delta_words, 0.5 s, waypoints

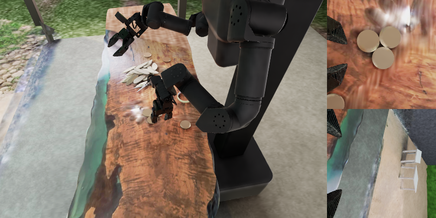R -307 738 1066, -74 56 -37, -44 1 90, 95. L -14 877 698, -7 98 18, 95 1 32, 40. Camera 917, 0 75 66, 100 0 0

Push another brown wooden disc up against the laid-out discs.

L right 87 up 2 near 10 ccw 13 close 1
